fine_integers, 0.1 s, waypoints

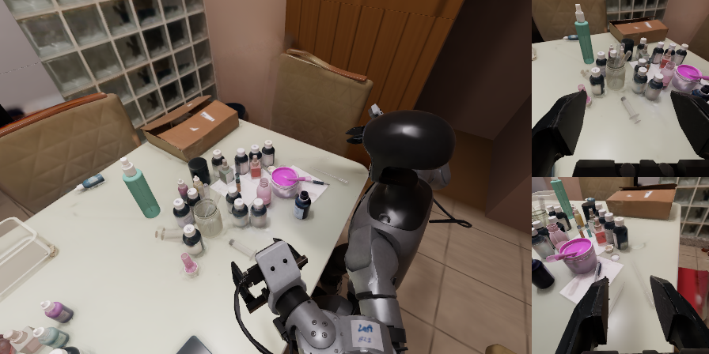R 192 -266 152, 85 44 -31, 44 -90 -7, 39. L 160 279 236, 88 -38 -28, -38 -92 5, 80. Camera 22 442 654, 41 -57 -72, -81 -59 0
19240,-26557,15167,-22616,-4660,-16203,3876,15984,27891,23628,22818,-4062,16945,7980

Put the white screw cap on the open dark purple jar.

22351,-24858,13034,-22802,-4924,-15857,3569,15984,27890,23627,22819,-4063,16945,7980
